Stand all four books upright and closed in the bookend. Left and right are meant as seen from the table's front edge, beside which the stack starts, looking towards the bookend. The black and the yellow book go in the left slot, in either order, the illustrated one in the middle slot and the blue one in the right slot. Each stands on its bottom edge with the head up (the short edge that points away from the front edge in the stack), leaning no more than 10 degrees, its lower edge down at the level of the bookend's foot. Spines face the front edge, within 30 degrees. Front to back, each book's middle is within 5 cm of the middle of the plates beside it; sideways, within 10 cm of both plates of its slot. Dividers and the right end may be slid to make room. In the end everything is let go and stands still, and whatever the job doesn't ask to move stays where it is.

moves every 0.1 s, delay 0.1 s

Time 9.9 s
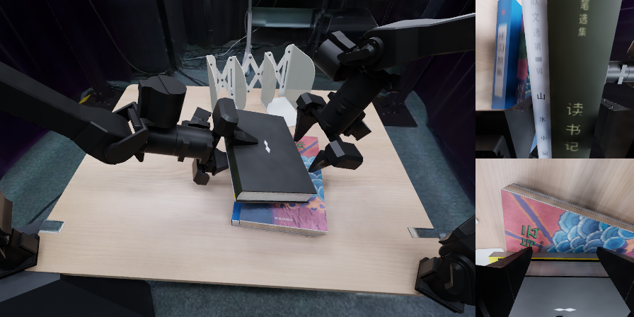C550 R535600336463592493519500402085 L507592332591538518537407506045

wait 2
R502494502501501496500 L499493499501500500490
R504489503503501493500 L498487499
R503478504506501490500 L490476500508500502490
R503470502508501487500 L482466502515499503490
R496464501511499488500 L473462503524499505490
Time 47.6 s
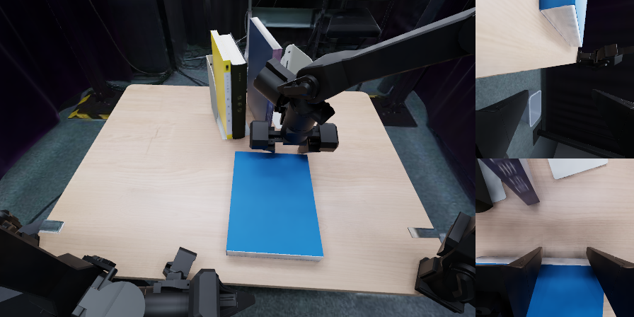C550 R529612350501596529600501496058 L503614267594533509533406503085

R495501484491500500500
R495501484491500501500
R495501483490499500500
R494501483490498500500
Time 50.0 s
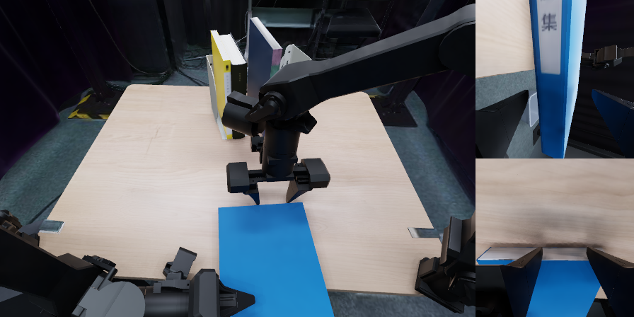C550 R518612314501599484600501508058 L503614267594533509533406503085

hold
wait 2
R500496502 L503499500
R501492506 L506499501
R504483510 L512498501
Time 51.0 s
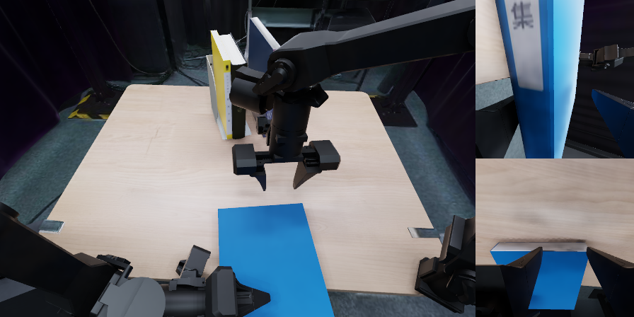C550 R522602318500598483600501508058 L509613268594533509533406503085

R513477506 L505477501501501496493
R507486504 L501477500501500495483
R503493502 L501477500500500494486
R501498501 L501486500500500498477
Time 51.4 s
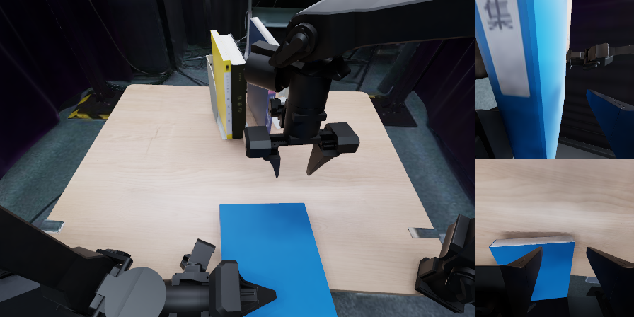C550 R526594319501598482600501508058 L511606268595529508529404501064

L501494500500500501491
L501499500499500503478
L502498500499500502500
L501498500499500502464
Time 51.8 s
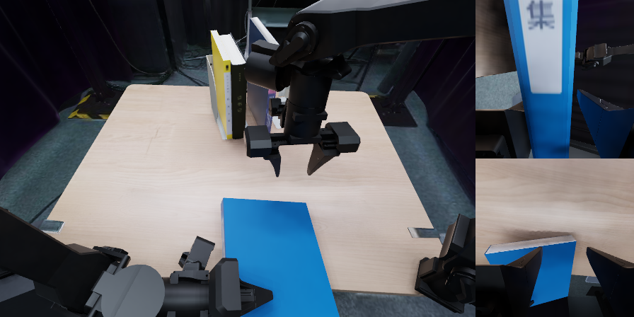C550 R526594319501598482600501508058 L511605268595532508532405501037

L501496500499500500479
L501496500500500499482
L501497500500499499485
L501497499500500499485
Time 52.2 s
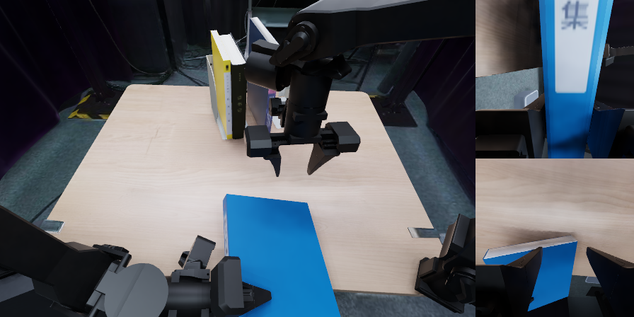C550 R526593319501598482600501508058 L511605268594533508533406502024

L501497500500500499485
hold
hold
hold
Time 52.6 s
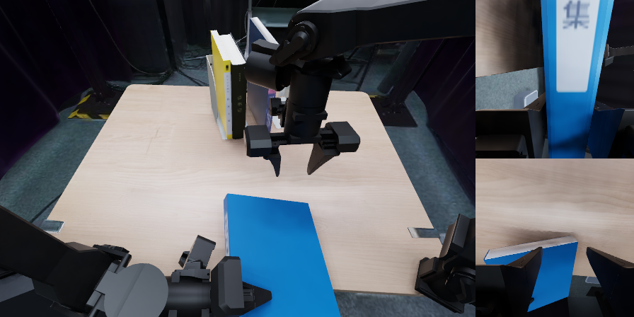C550 R526593320501598483600501508058 L511605268594533508533406502024

R501494502501501500500 L500493500
R502489503503503501500 L500487500
R505478507505508503505 L501477506503500500490
R507470511506512505505 L502470512506499500490
R508463514507514506506 L504470527516498500490
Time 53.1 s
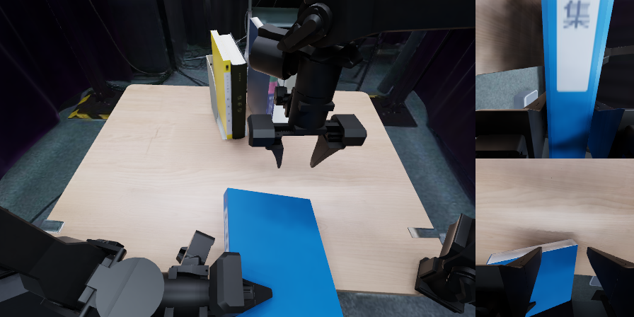C550 R527587322496599488600504502061 L511599269594533508534406500024

R509462514508515507500 L506473539524498500490
R510462514509517508507 L506477549531498502490
R511463515509518508505 L505478552533498503490
R511463516508520508507 L504479551535498505490
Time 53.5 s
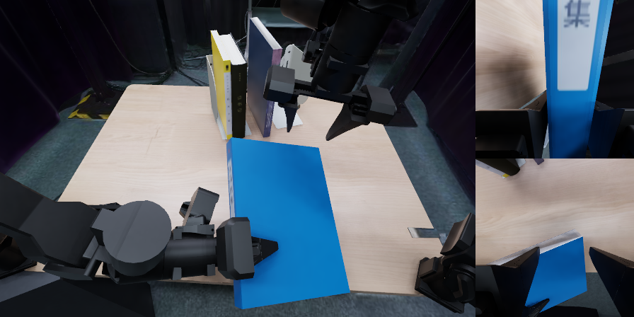C550 R531572327486599501597514481067 L513590285593531520536412469024

R511462516507520509500 L502479549535498506490
R511462515507522511508 L501480546534498507490
R512463515506523511506 L500480543533498508490
R512464513504525512505 L500479540533499510490
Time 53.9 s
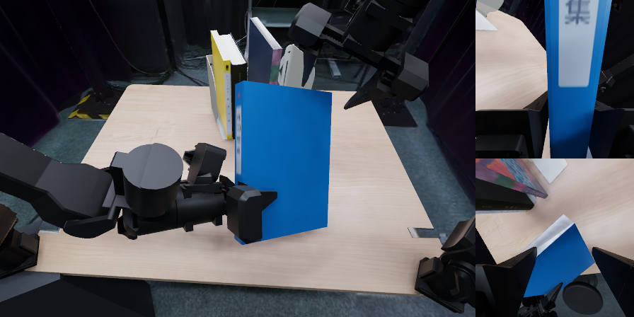C550 R535557334475595517585530456075 L513584305590528535544440433024

R512463511503525514500 L498482540533499512490
R511467502500524515500 L497487538532499514490
R509469495498523515500 L496488536531499514490
R507478490497517511500 L495489534530499516490
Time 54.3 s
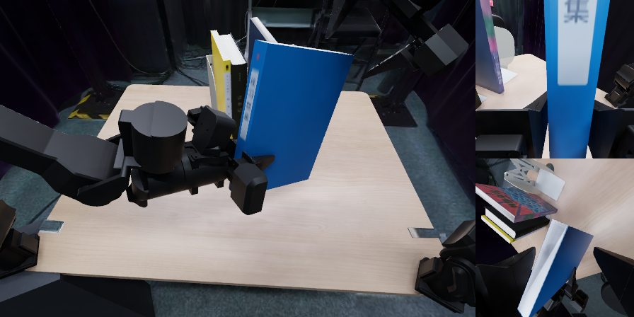C550 R540543337467589530558545432077 L512578321585525546551483415024

R505485490496513508500 L495491532530500518490
R502494494497506504500 L495493529528500518490
R501498497499502502500 L494494528526500518490
L496495520519500513490
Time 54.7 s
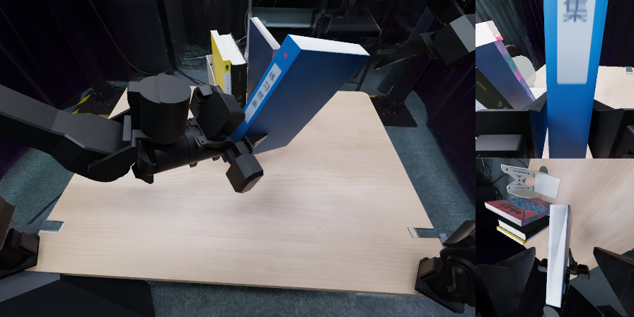C550 R541538334463587532543546422077 L510576334580526554547530417024

L498497514512500509490
L500498506505500503490
L500497502
L501497500
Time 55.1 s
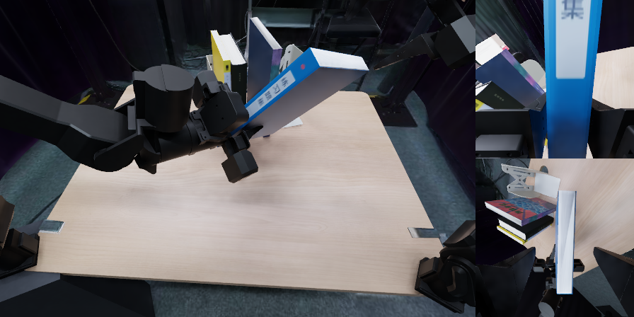C550 R541538334463587532543547423077 L508576339577527558541548422023

L501497500
L500497501
L500497501
L501497499
L501498500
hold
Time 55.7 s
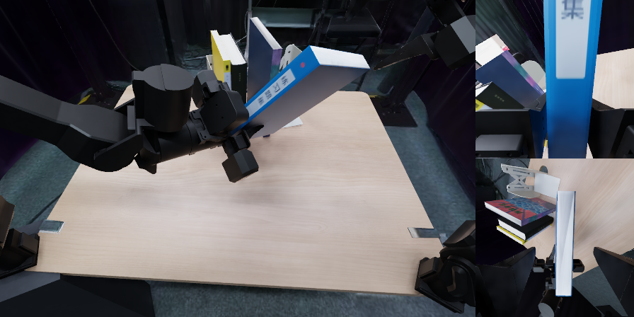C550 R541538333463587532543547422077 L509575338577527558542547422023

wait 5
R496498497501501499500
R493497494
R487496489503503498500
R483496486504504497500
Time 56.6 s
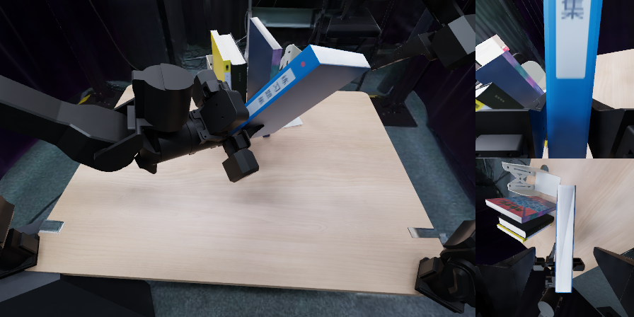C550 R539537332464587533543547423077 L509575338577526558542547422023

R482501489505505495496
R485509496504506493500
R489522506503506491487
R492528513503506491494
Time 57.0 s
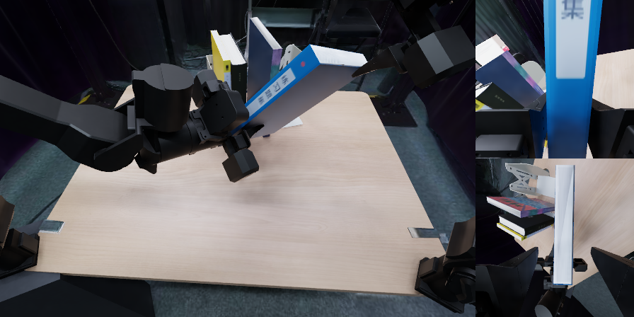C550 R533539328473587541541549423069 L509575338577526558542547422023

R496527515503505492490
R497522512502504493500
R498512507501502496495
R499506503
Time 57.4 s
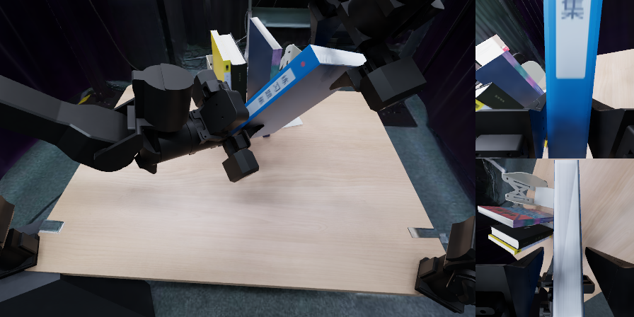C550 R531548333485588545542547422056 L509575338577526558542547422023

R500502501500500500460
R500501500500500500460
R500500500500500500466
R500500500500500500485
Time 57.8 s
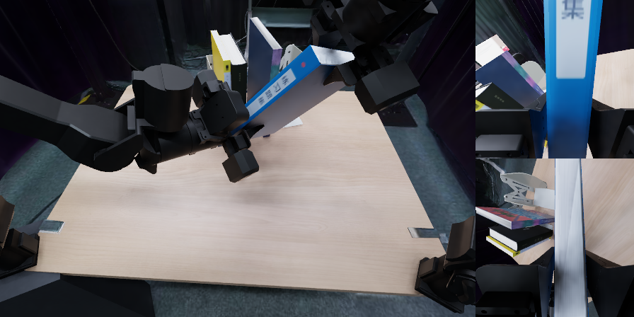C550 R531549333486588545542547422025 L509575338577527558542547422023

R500500500500500500486
R500500500500500500486
R500500500500500500486
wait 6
L500501500500500501540
L499500500500500501540
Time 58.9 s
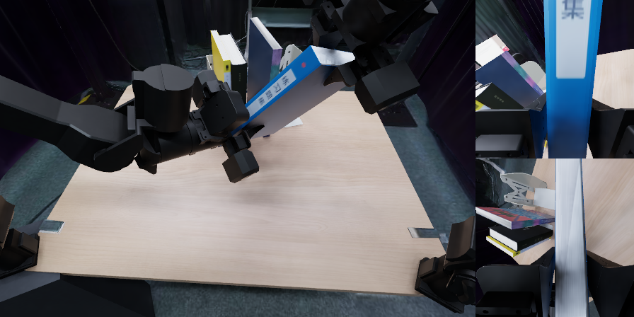C550 R531549333486588545542547422024 L509575338577526557542547422027

L500501500500500500538
R499498501 L499508500500500502517
R499496501502501501490 L499508499
R500497501 L499505500
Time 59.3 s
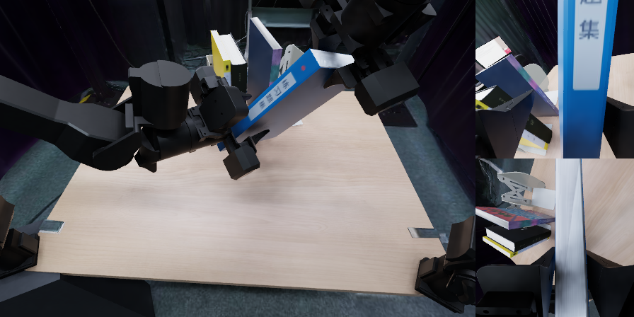C550 R531550333487589544542546422024 L509573339578524558543547423069

L494502496
L488500491
R504502503500499498490 L478497484499501502500
R509504505500497495490 L471495479
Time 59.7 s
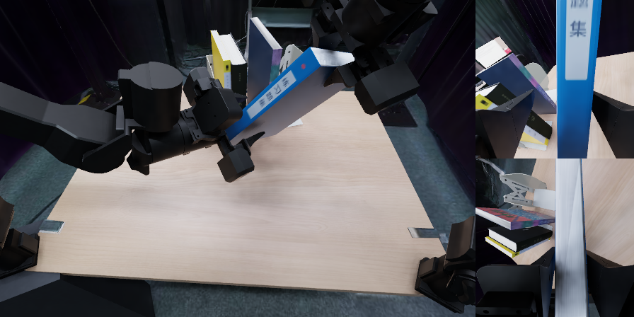C550 R531550333487588545542546422024 L506572336578524558543547423069

R518509511499491489490 L468496481498501505500
R524512514499487484490 L468498484498501508500
R523512515499480482490 L467500492496501512510
R518509513500475483490 L467503496494502514510
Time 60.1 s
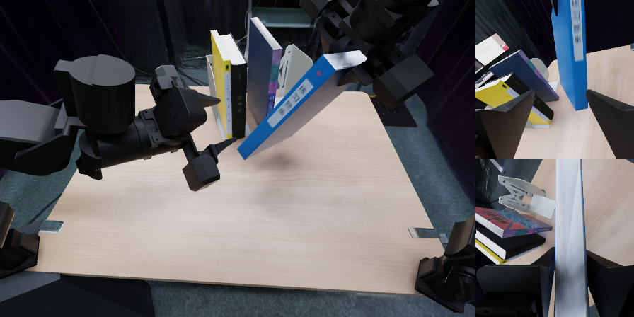C550 R538553338494590543559538429024 L493569330576531557539548421072

R510504512502470485490 L465503498493502515510
R503501510503469488490 L465503496493502515505
R498498510504469489490 L463502495493502514500
R497497510505470490490 L462502494492501513500
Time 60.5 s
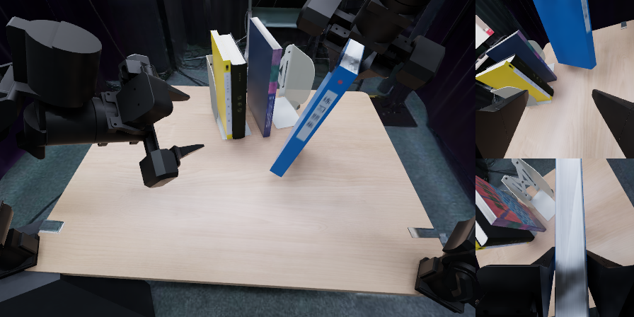C550 R542554343493590542588525460024 L479569328570550551529546416085

R498497513506470489490 L464502493492501512500
R499497515507470489490 L467501493493501510500
R504498518507472488490 L477502495495501507500
R508501520507474487490 L486502497497500504500
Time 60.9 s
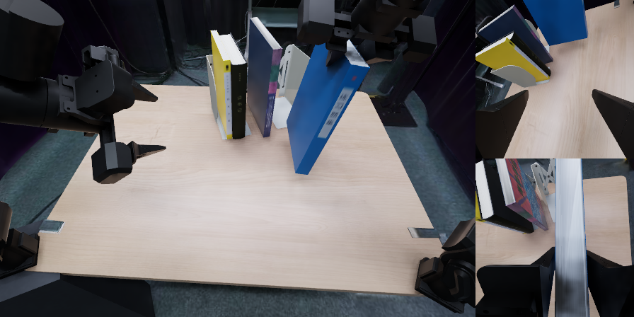C550 R541553348487588545599514502024 L466568326563564545522541412085

R508502517506482489490 L494501498
R508503513504488492490 L497502499
R504502506501495497490 L499502499
R502500503 L499502499
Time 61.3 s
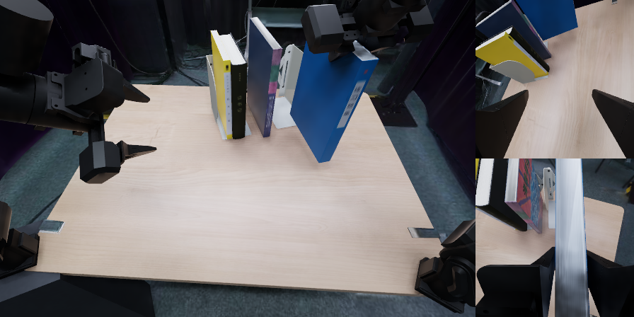C550 R544554355487587548597501526024 L464568325562565544522540411085

L499502499
L499502499
hold
hold
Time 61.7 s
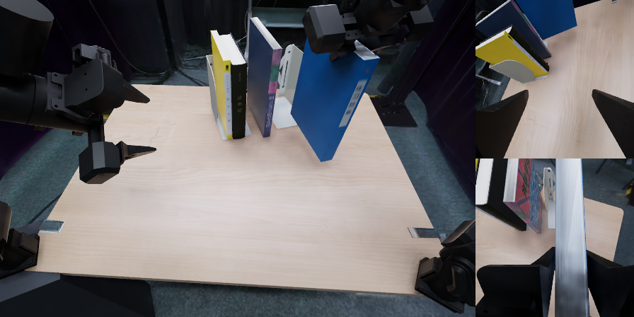C550 R544554355486587548596501527024 L463569325561566544521540411085

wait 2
R498501505
R496502511
R494503522
R492504530
R490506535
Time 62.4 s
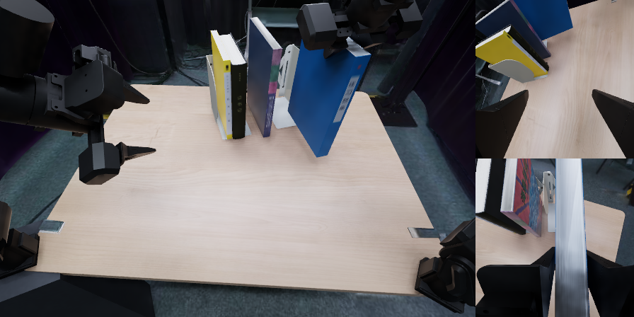C550 R542555361486587547596501526024 L463569325561566544521540411085

R489506537
R490504535
R491504534
R492504530
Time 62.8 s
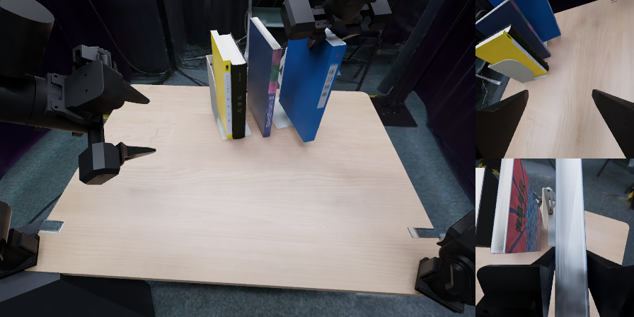C550 R538558375486587547596501526024 L463569325561566544521540411085

R492505526
R494506520
R495508516
R497508511
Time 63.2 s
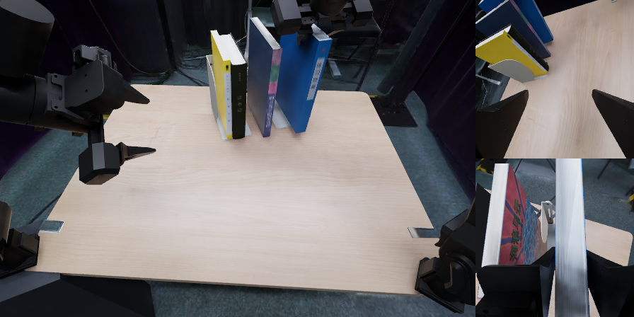C550 R535561385486587547596501526024 L463569325561566544521540411085

R498508508
R498507504
R499507501
R499506500
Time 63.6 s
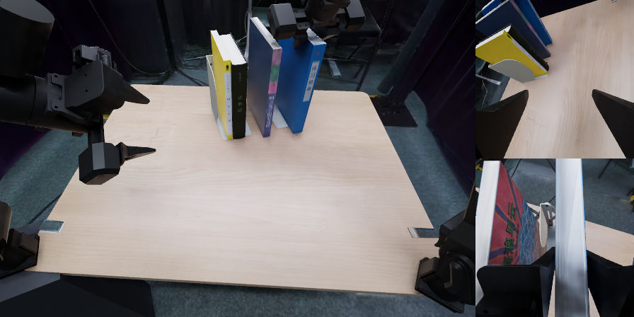C550 R535564388487587547597501526024 L463569325561566544521540411085

R500504499
R501504500499499500525
R500503500499499500525
R499502500499500500520
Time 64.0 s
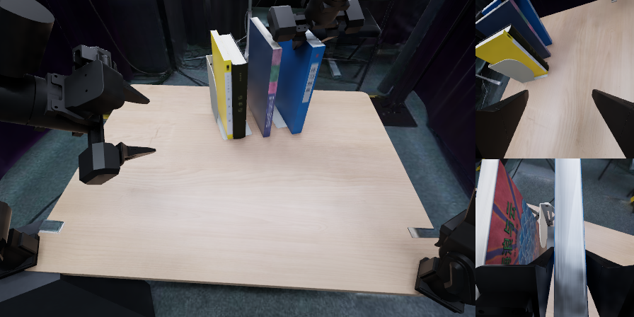C550 R535564388486587548596501527038 L463569325561566544521540411085

R500504499
R501504499
R500505498
R500503499
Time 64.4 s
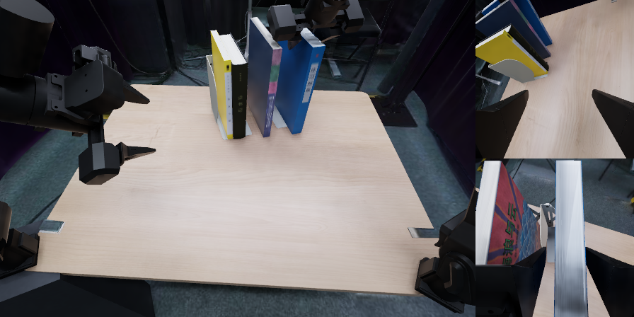C550 R534564388486587548596501527048 L463569325561566544521540411085

R500502500
hold
hold
hold
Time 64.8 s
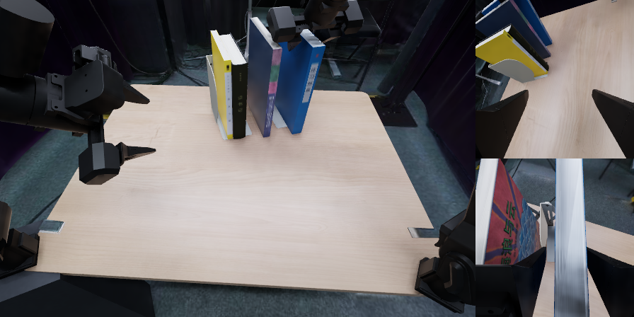C550 R534565388486587547596501527048 L463569325561566544521540411085

R502495494
R503489489
R506478480
R507471472
R511470463500500500524
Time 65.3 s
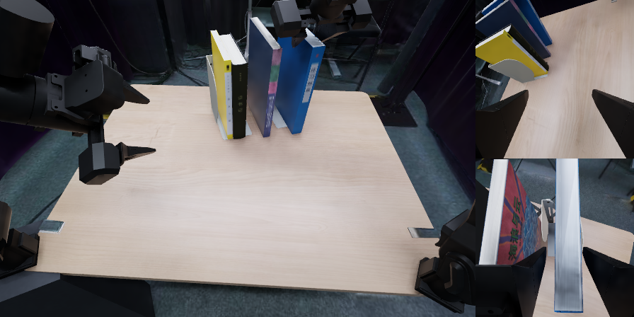C550 R536559383486587547596501527048 L463569325561566544521540411085

R512472457500500500524
R511481464500500500527
R508488472500500499511
R504496486500500499508
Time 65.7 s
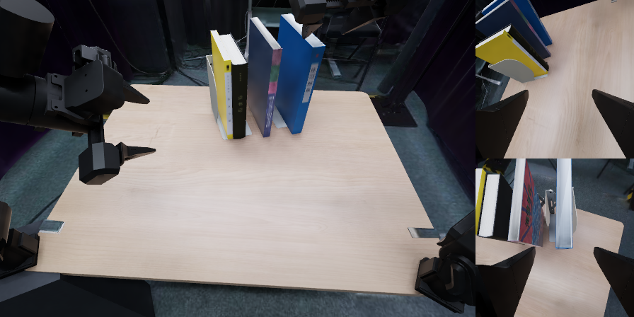C550 R540549368486587547596501527083 L463569325561566544521540411085

R501499495
hold
hold
hold
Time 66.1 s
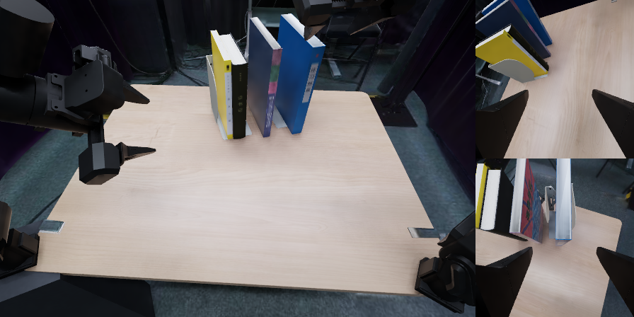C550 R541548366486587547596500527085 L463569325561566544521540411085

hold
hold
hold
hold
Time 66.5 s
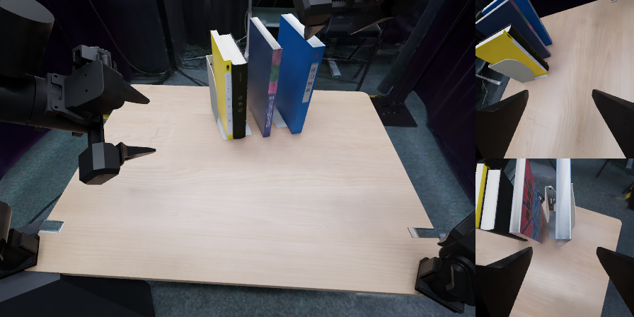C550 R541548366486587547596500527085 L463569325561566544521540411085

hold
hold
hold
hold
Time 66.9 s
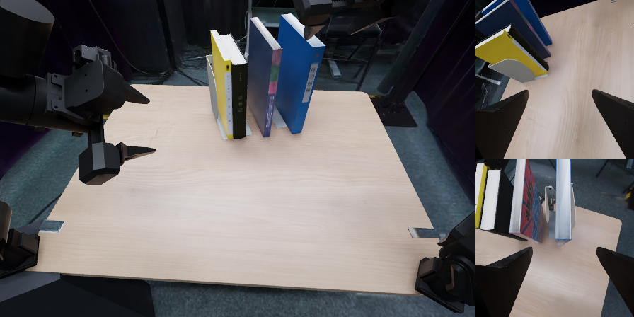C550 R541548366486587547596500527085 L463569325561566544521540411085

hold
hold
hold
hold
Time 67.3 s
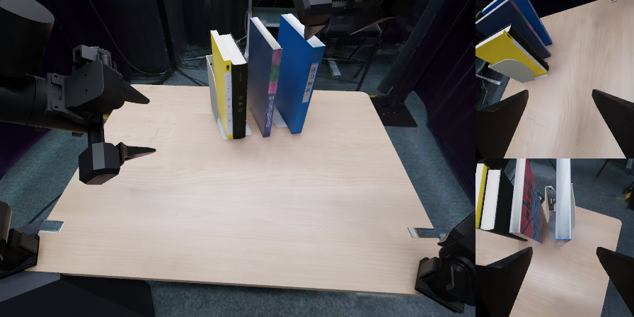C550 R541548366486587547596500527085 L463569325561566544521540411085

done
